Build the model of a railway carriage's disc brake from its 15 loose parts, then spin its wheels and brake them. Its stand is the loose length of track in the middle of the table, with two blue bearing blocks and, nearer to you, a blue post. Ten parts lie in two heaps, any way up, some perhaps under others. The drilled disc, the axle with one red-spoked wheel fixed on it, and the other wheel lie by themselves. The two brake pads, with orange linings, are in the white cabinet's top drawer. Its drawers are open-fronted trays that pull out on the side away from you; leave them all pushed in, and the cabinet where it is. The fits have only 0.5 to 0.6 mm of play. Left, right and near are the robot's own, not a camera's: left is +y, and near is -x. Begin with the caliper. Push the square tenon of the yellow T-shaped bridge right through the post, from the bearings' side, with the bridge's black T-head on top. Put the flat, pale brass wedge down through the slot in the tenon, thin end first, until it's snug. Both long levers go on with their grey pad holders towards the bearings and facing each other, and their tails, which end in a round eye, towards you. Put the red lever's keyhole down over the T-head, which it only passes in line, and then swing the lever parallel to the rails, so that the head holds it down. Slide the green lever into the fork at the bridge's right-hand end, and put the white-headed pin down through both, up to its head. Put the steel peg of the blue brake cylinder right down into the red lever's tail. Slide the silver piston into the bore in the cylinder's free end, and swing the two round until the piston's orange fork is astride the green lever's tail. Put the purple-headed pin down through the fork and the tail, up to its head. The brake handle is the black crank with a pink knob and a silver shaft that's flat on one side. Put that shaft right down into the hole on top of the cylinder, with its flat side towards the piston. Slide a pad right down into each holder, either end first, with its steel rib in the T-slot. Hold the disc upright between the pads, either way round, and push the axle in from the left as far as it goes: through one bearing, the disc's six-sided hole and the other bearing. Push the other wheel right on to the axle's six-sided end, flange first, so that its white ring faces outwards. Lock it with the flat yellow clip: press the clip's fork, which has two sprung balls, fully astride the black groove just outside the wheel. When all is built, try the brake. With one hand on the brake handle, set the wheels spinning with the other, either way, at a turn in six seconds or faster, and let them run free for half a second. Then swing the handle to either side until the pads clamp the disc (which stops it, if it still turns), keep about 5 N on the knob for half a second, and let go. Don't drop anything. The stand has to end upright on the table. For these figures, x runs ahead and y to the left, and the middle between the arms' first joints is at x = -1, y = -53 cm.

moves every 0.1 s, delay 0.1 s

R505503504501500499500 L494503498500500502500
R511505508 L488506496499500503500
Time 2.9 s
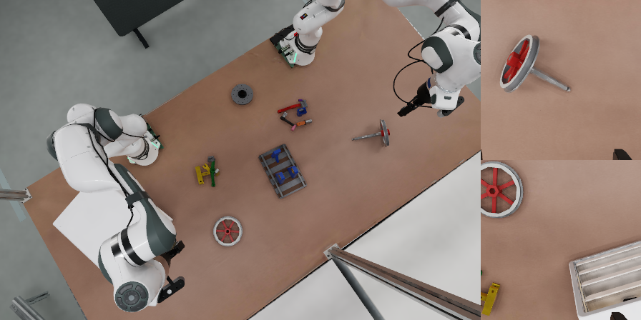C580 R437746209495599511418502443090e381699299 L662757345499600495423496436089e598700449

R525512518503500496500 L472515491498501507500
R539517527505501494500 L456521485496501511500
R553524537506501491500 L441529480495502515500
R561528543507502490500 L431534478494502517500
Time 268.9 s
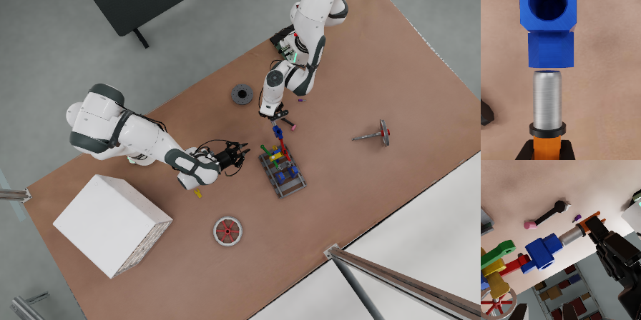C580 R507817320576538553465454582027e389699312 L536842365503599489409499458019e577699448

L498502498
L498503499
L498503499
L498503499
L498503499
L498503499
L499503499
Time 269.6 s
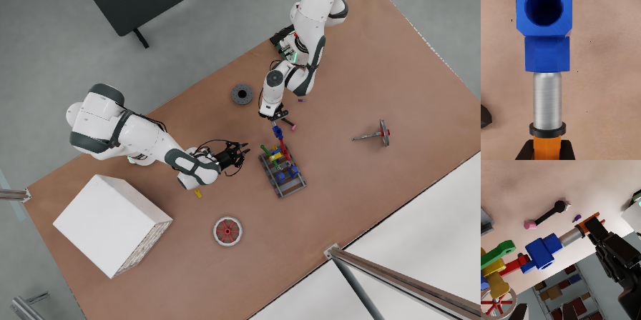C580 R507817320576538553465454582027e389699312 L535842365503599489409498458019e577699448

L499503500
hold
hold
hold
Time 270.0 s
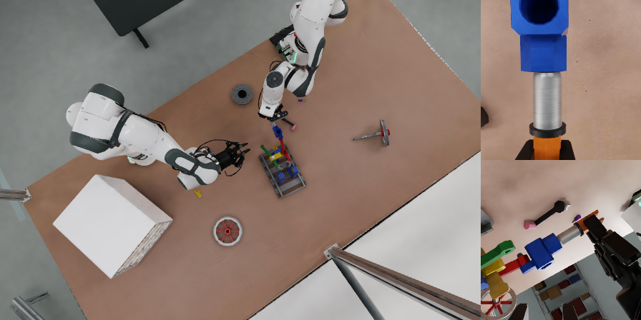C580 R507817320576538554465454582027e389699312 L535843365503599490409498458019e577700447

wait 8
L501499501500500501490
hold
L501499501501500502490
L501499502
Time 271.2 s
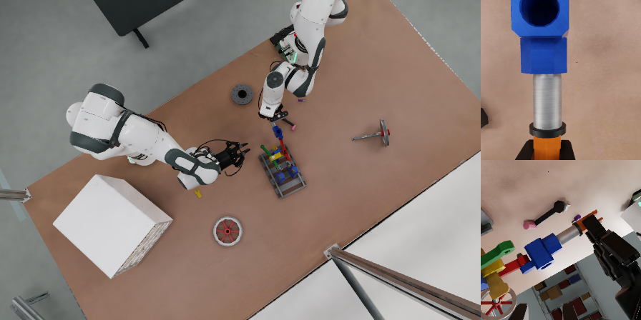C580 R507817320576538554465454582027e389699312 L535843365502599490409498458019e577700447

L500499503
L500499503
L500499503
L500499502
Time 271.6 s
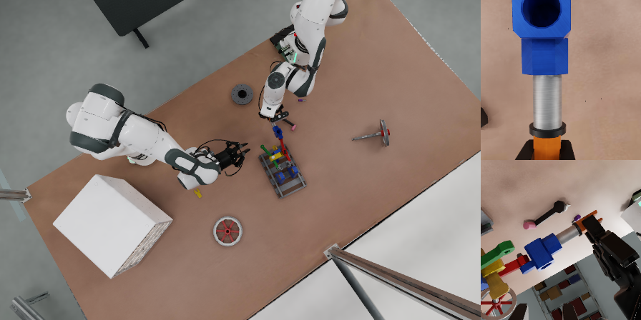C580 R507817320576538554465454582027e389699312 L535843365501600491409497458019e577700447

L501499502
L501499502
L501499502
L501499501
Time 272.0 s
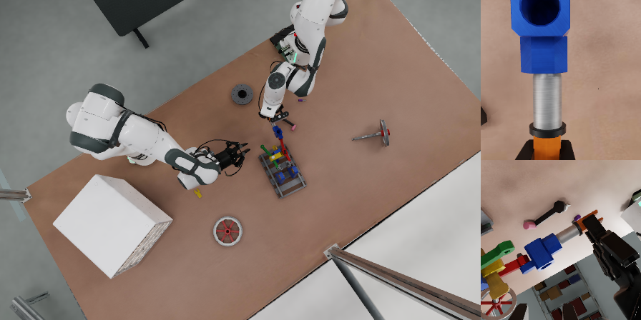C580 R507817320576538554465454582027e389699312 L535843365501600491409497458019e577700447

hold
hold
hold
hold
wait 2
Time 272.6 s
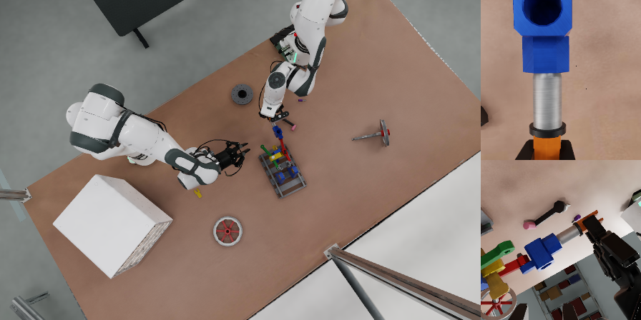C580 R507817320576538554465454582027e389699312 L536843365501600490409497458019e577699447

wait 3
L500500499
L501500497
L502501494
L503501491
L503501490499500499490
L503501488
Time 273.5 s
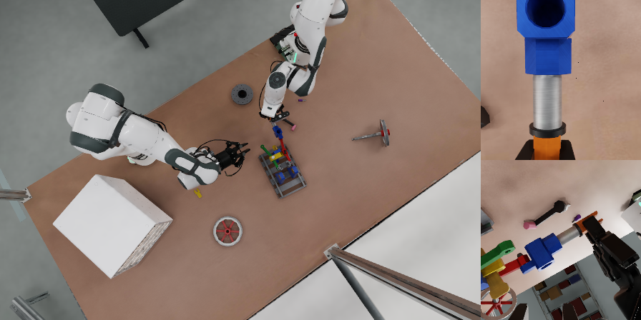C580 R507817320576538554465454582027e389699312 L536843365501600490410497458019e577699447

L503501486
L503501485
L504501483
L504501482
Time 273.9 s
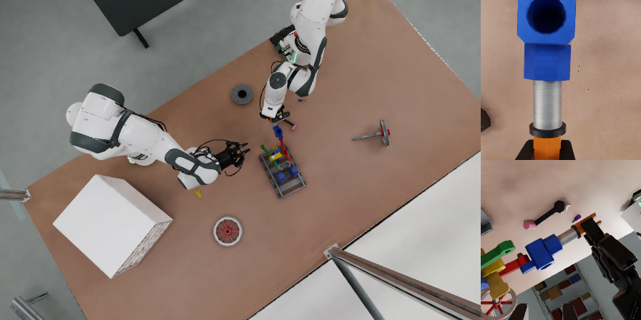C580 R507817320576538554465454582027e389699312 L537843364501599490410496457019e577699447

L504502483
L504503482
L505504482
L505504481
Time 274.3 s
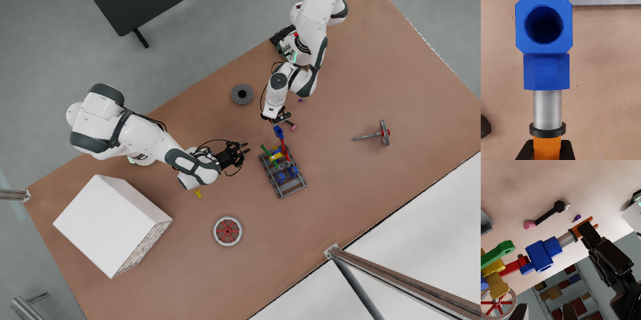C580 R507817320576538554465454582027e389699312 L538842362501599489410496457019e577699447

L505504480
L505504477
L504503477
L503503477
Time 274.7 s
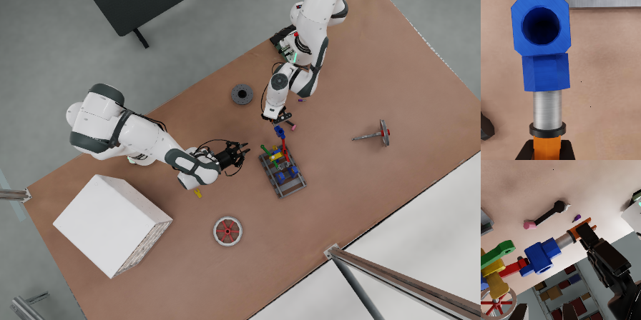C580 R507817320576538554465454582027e389699312 L539842362501599490410497456019e578699447

L502503477
L502503477
L502503477
L502502477
L502502477
L502502477
L502502477
L502502477
L502502477
L502502477
L502502478500501500490
L501502480500500499490
L500501483501499499490
L499501486501497499490
L498500488502495499490
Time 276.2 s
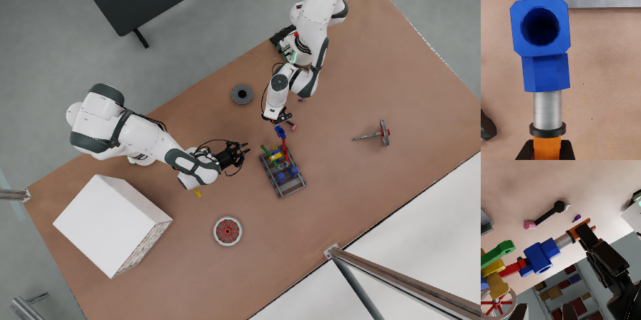C580 R507817320576538554465454582027e389699312 L539842362502600491410498455019e578699447

L497500491502494499490
L496500494503494499490
L495500496503494499490
L495501496503496499490
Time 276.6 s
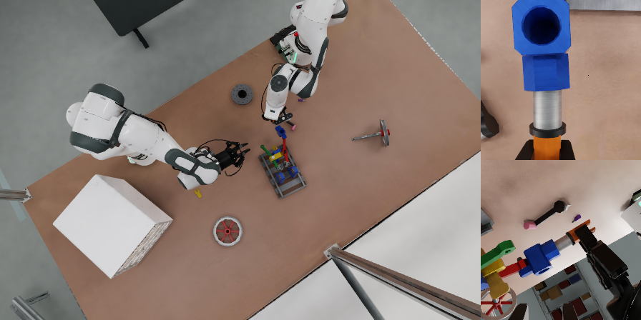C580 R507817320576538554465454582027e389699312 L539841362503600492412499452019e578699447

L494501496502497499490
L494502495502497499490
L494502495502496500490
L495502493502496500490
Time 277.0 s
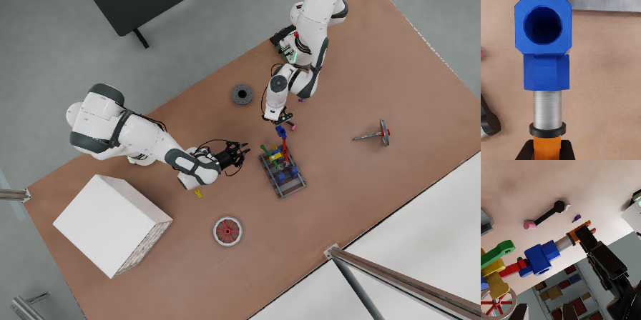C580 R507817320576538554465454582027e389699312 L539841362504600492413499451019e578699447

L496502491502495500490
L496503492502499500490
L497504493501503499490
L497505494501502500490
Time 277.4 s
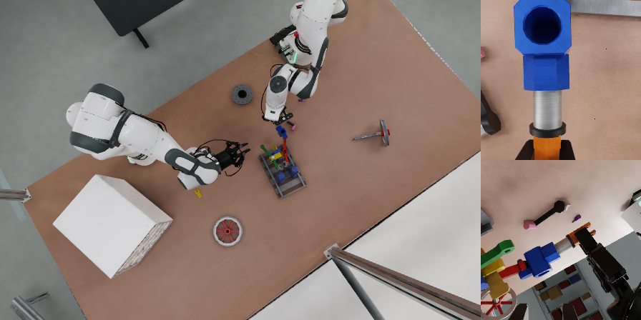C580 R507817320576538554465454582027e389699312 L539840361504600493414500449019e578700447

L496505494
L498505492501501500490
L499505489
L500505488
L501505486
L503505484
L504504483
L505504481
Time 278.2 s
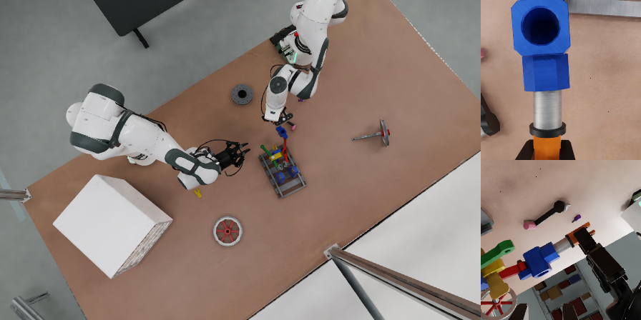C580 R507817320576538554465454582027e389699312 L540841361504600494414500448019e578700446

L505503479
L504503479
L503503479
L503503479
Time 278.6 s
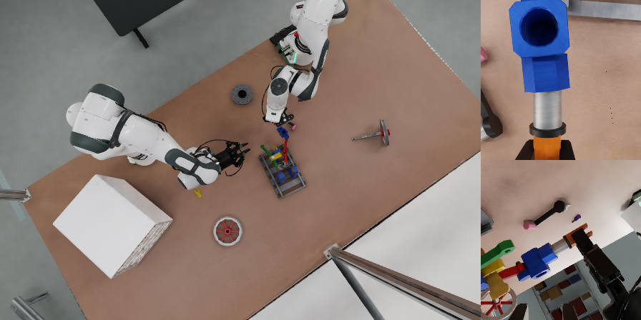C580 R507817320576538554465454582027e389699312 L541841360504600495415501448019e578700445

L502503480
L502502480
L502502480
L502502480
L502502480
L501502481
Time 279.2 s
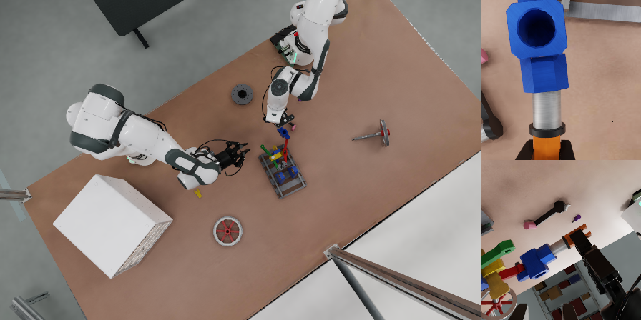C580 R507817320576538554465454582027e389699312 L541841360504600495415501447019e578700445

L500502482499503500490
L499502483499503500490
L499501484499503500490
L499501484498503500490
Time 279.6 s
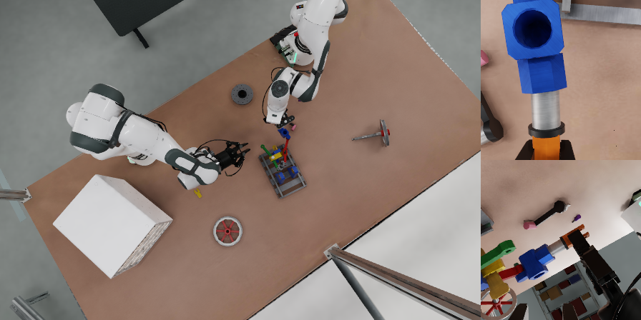C580 R507817320576538554465454582027e389699312 L541841359505600496415502447019e578700444

L499501484498503500490
L499502484498503500490
L499501487
L499501489499502500490
L500500494
L500500499500501500490
L502500502500504500490
L504500505500508500490
L506499507500512500490
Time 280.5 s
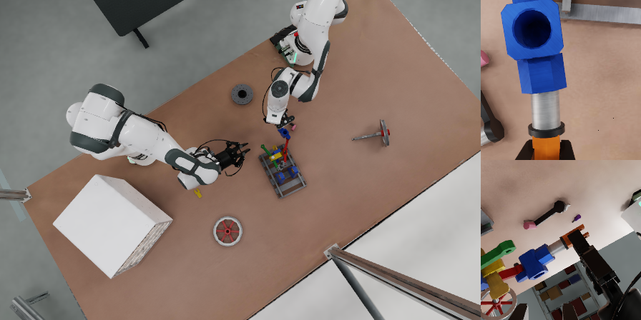C580 R507817320576538554465454582027e389699312 L542842360505600496413502450019e578700444

L508499508500514500490
L509497509499515501490
L509496509499516501490
L509496509498517501490
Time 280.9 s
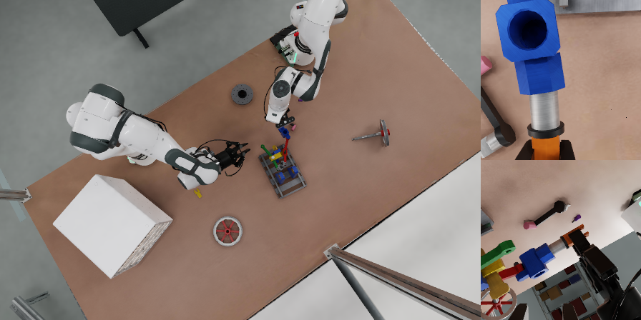C580 R507817320576538554465454582027e389699312 L545842362505600497407504463019e579700446

L509496508498518501490
L508497507497519502490
L508496506497519502490
L507496504497517502490
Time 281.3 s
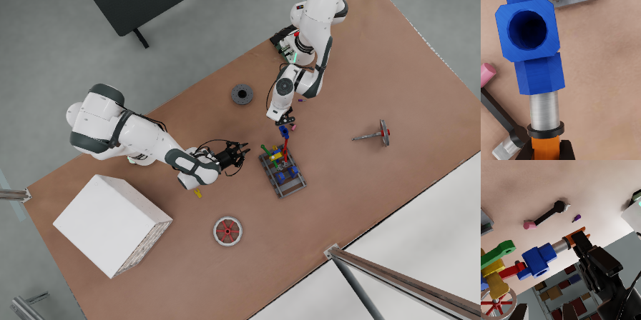C580 R507817320576538554465454582027e389699312 L547842364504600497402503481019e579699448

L505496502497515501490
L502496500497510501490
L501496499497506501490
L500496498497503502490
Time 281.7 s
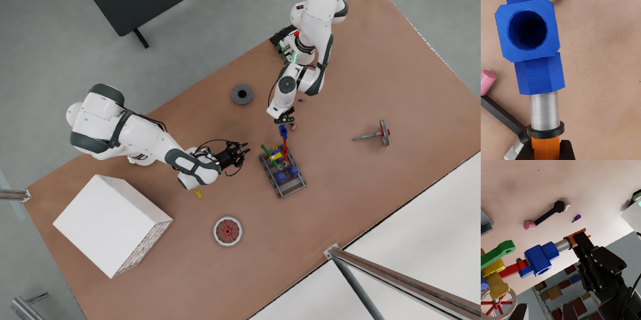C580 R507817320576538554465454582027e389699312 L548842365504600497401503490019e578699450

L500496498497502502490
L500496498497501502490
L500496498497501501490
L501496498
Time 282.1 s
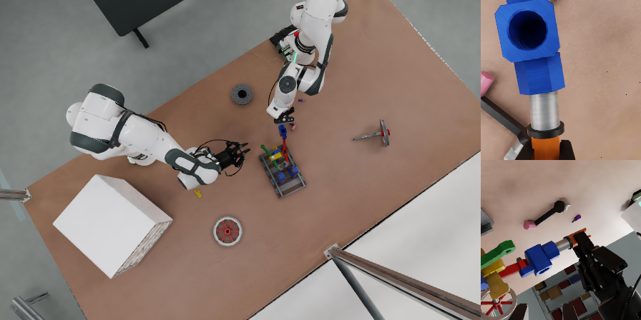C580 R507817320576538554465454582027e389699312 L548842365503600496400502491019e578699450

L501496498
L501496498
L501496498
L500496498
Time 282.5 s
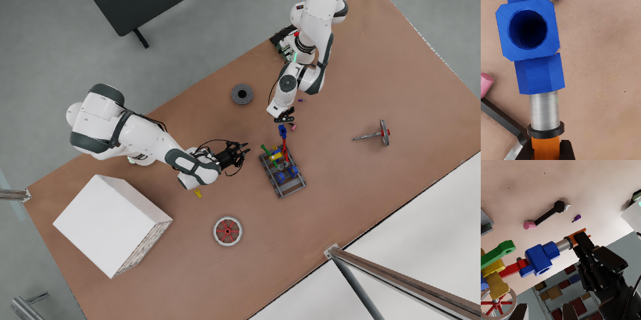C580 R507817320576538554465454582027e389699312 L548842365503600495400502492019e578698451

L500497498
L500497498
L500498498
L500498498
L501498498
L501499498500501500490
L503499499501502500490
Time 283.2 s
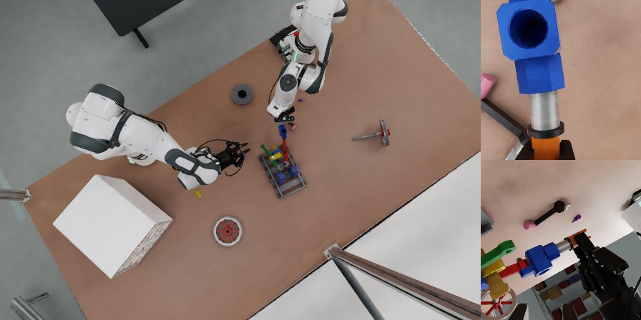C580 R507817320576538554465454582027e389699312 L548842365503600495400502492019e578698451

L505500499502503500490
L507500499503504500490
L508501499503504500490
L509500499503504500490
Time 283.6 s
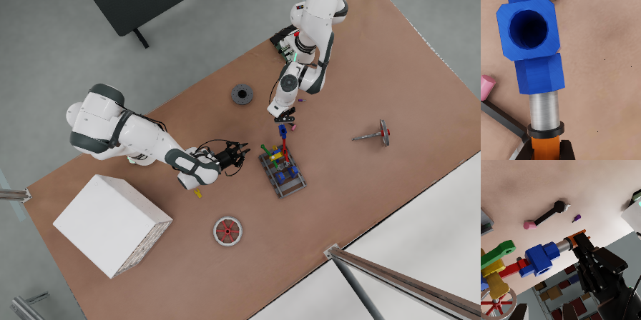C580 R507817320576538554465454582027e389699312 L550842365502600496400502497019e579698451

L509500499503503500490
L508500499503502500490
L507499500503502499490
L504501503503501499490
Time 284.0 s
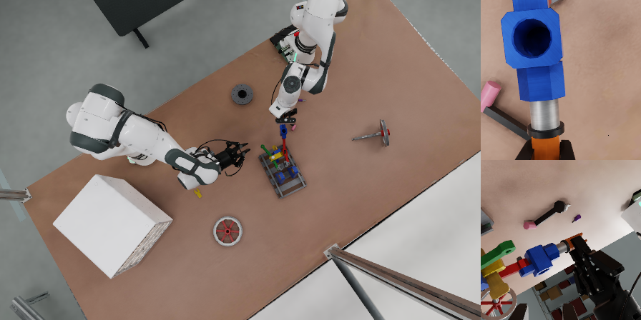C580 R507817320576538554465454582027e389699312 L552841364501600496400501501019e579698451

L502502505503500499490
L502502505503499499490
L502502505503499499490
L502502505503499499490
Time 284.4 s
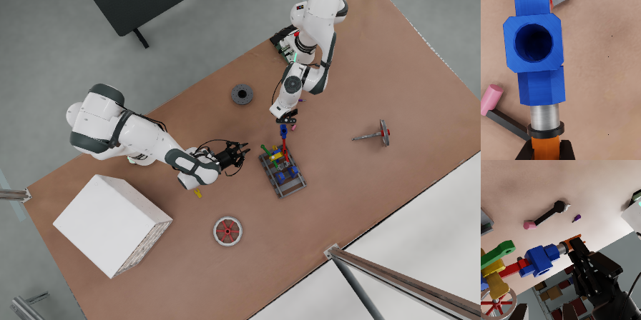C580 R507817320576538554465454582027e389699312 L552841364502600496400502501019e579698451

L501501505503499499490
L500501503
L500501502
L499501501
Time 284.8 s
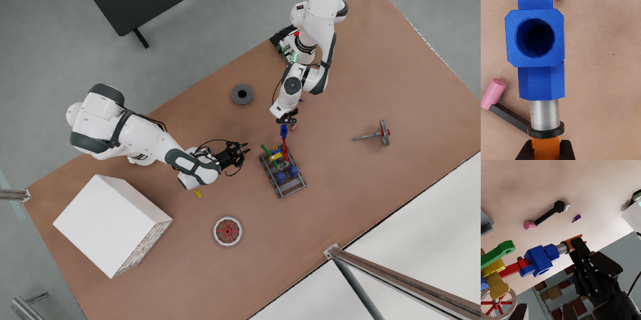C580 R507817320576538554465454582027e389699312 L552841365502600498400503501019e579698451

L499502501
L499502501
L499502501
L499502501
L499502500
L499502500
L499502500
hold
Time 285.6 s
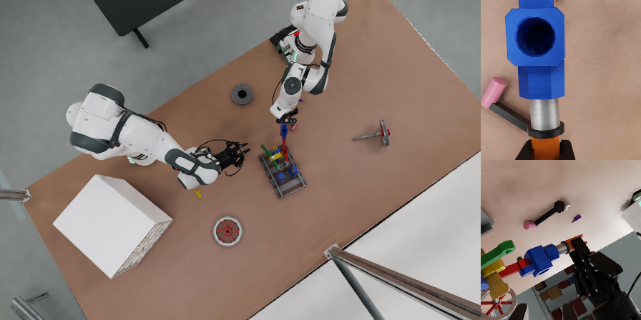C580 R507817320576538554465454582027e389699312 L552841365503600499400503501019e579698451

hold
hold
hold
hold
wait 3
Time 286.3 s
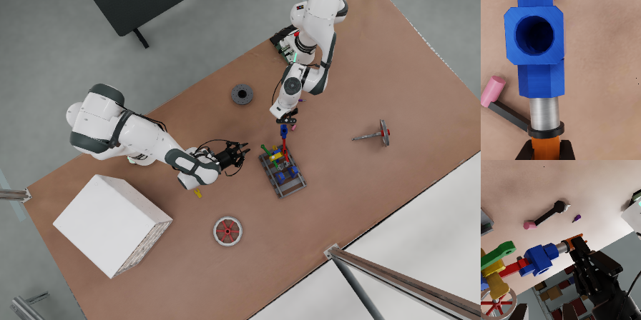C580 R507817320576538554465454582027e389699312 L552842365502600499400502501019e579698450

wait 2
L499499498499501501490
L499499498498501502490
L499499496497502504490
L500500496496503505490
L502501496497503502490
L504501497497502498490
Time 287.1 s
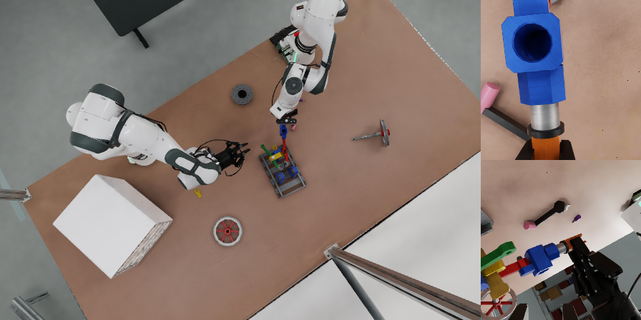C580 R507817320576538554465454582027e389699312 L552842364499600497400499501019e579698450

L503500496498502496490
L503500494498502495490
L502500493499501500490
L501500492499501504490
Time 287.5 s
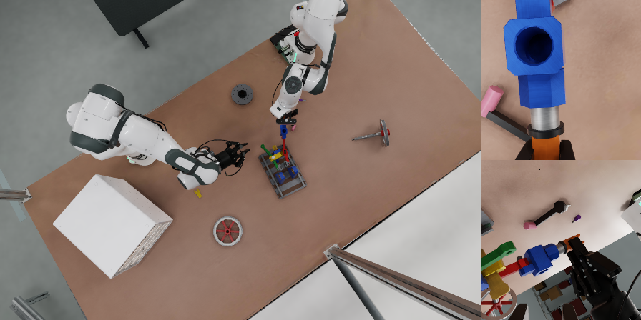C580 R507817320576538554465454582027e389699312 L552842363501600496400501502019e579699450

L501500491499501508490
L502500491499502510490
L503500490499502506490
L504500490499502501490
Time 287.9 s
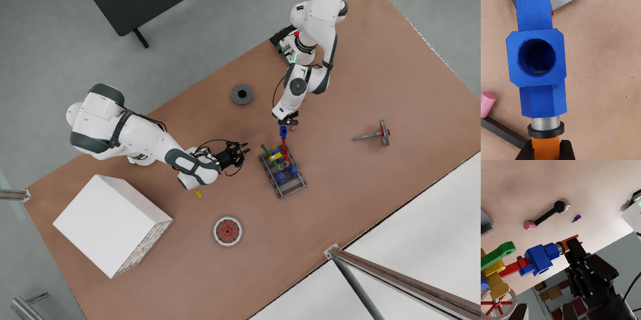C580 R507817320576538554465454582027e389699312 L552842361494600496400494502019e580699449

L502499492499502498490
L500499492499502496490
L501499493499502496490
L501499495499501497490
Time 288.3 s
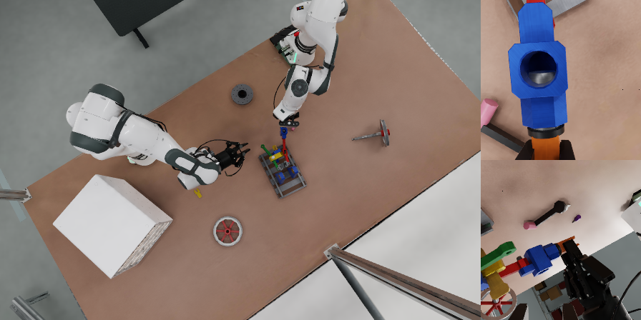C580 R507817320576538554465454582027e389699312 L552842360495600495400495502019e580699448

L501499497
L501499498
L501499498
L501499498
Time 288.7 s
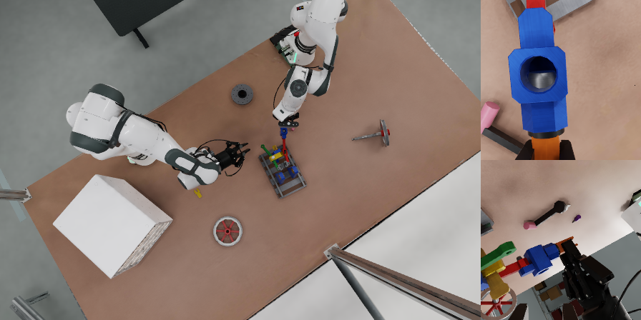C580 R507817320576538554465454582027e389699312 L552842359496600495400496503019e580699448

L500499498
L500499498
hold
L501499498
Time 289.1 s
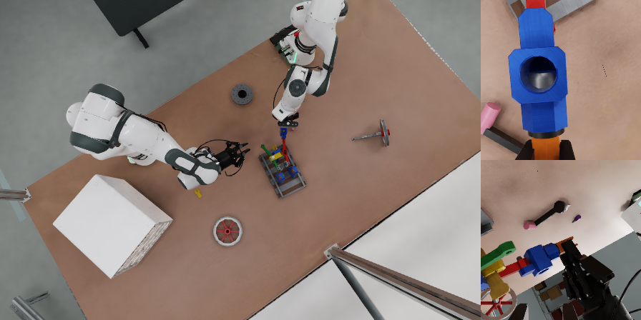C580 R507817320576538554465454582027e389699312 L552842359497600495400497503019e580699448

hold
hold
hold
hold
R501498495498500504500 L500499499500500500528
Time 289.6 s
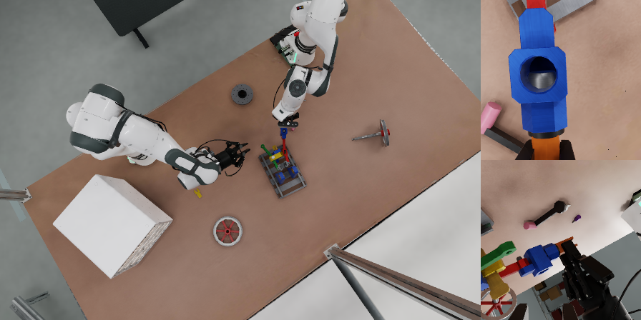C580 R507817320575538554465454582027e389699312 L552842359497600495400497503019e580699448

R503496490495500507500 L500500499500500500528
R506491483492500513500 L499500499500500500528
R508486479490501517500 L499501502500500500518
R508482480489502516500 L500502506501500500505
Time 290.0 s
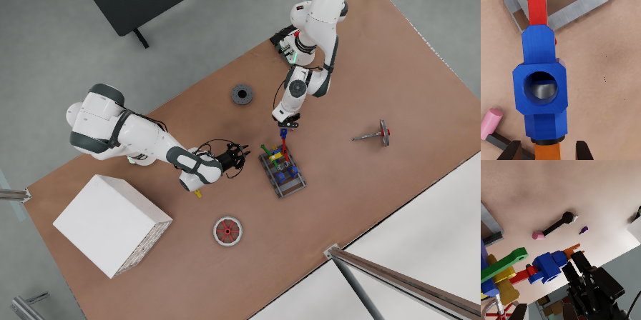C580 R508818316570549552467457584027e389699313 L552840357497600493400497503047e580699448

R507481484490503515500 L500501509
R502485492493502510500 L500494509
R499490498496502506500 L501487510
R496495501499502503500 L501476506504500499500
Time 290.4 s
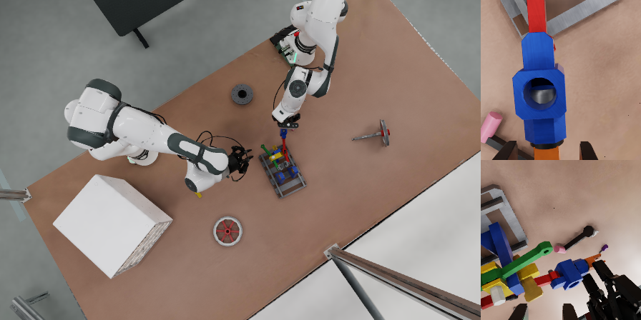C580 R511814311564560547472461588027e387698316 L552839356497600494400497503047e580699448

R495498501500502502500 L502465503505499499500
R495499502500502502500 L502456489509498499500
R495499502500502502500 L501451476512497499500
R495499502500502502500 L499455465516497499500
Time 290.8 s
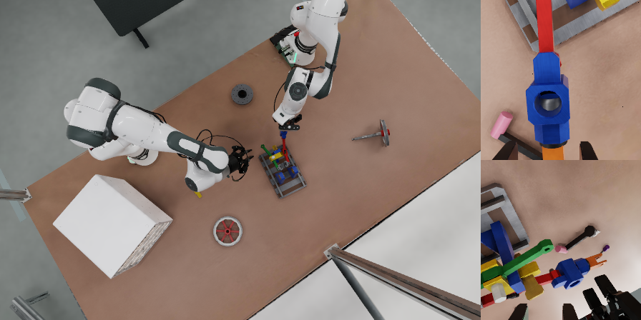C580 R511814311564561547472461588027e387698317 L553828351500600499400500501047e580699447

R495498501 L497464456518496499500
R496498500 L496482460516497499507
R497498499 L494496465514497500507
R498499499 L493507480510499501506
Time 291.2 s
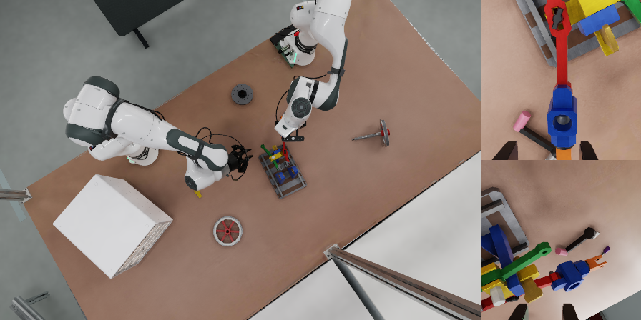C580 R509814312564562546474461588027e386698318 L555815339502599512400502498053e582702439

L493509493507500501500
L493506502505500501500
L494502508503500500500
L495500509
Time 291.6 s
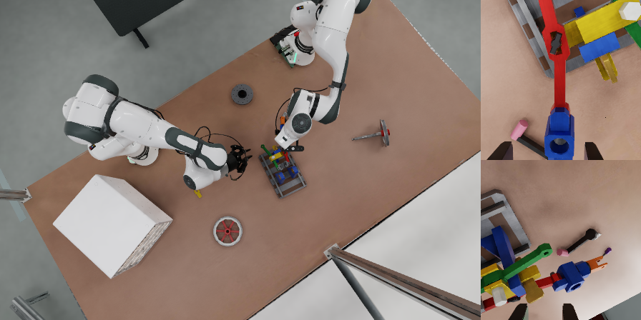C580 R509814311564562545475461589027e385698319 L554818335501599516400502496053e583705431

R502500501 L495500510
R502500501 L495501509
R502500501 L496500507
R502500500 L497500505
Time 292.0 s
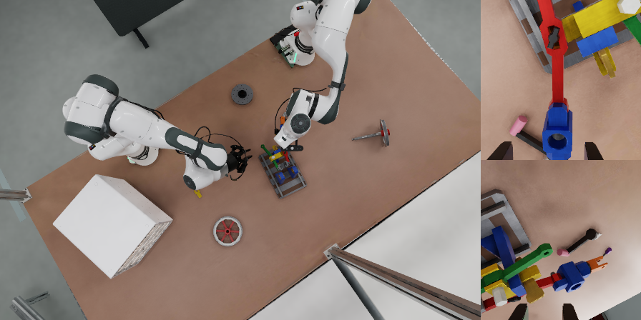C580 R509814311564562545474461589027e385698319 L553817336502598518400502497053e583705431

R502500500 L499501503
R502500500 L501501503
R502500500 L501501502
R502500500 L501501502
R502500500
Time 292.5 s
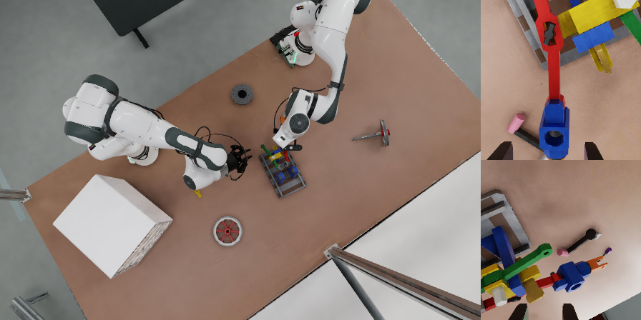C580 R509814311564562546474461589027e385698319 L553818337502598518400502497053e583705431

hold
hold
hold
hold
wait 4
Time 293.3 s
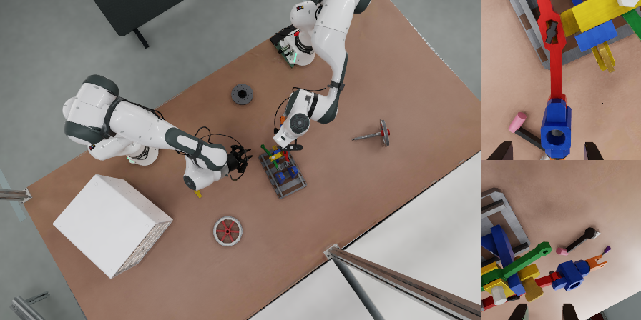C580 R509813312564562546474461588027e385698319 L553818337502598518400502497053e583705431

hold
hold
hold
hold
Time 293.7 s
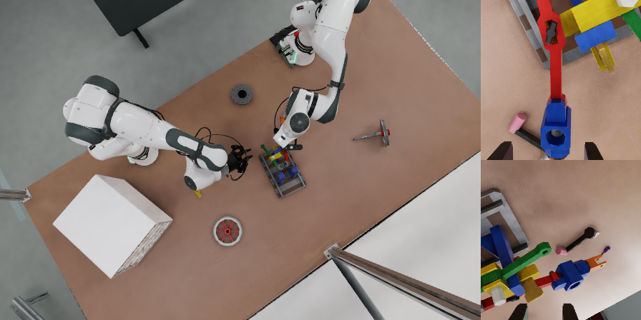C580 R509814312564561546474461588027e386698318 L553818337502598518400502497053e583705431

hold
L499503501
L499506501500501501500
L499514503500501502500
L500522504
L500529506500501503500
L499533506500501504500
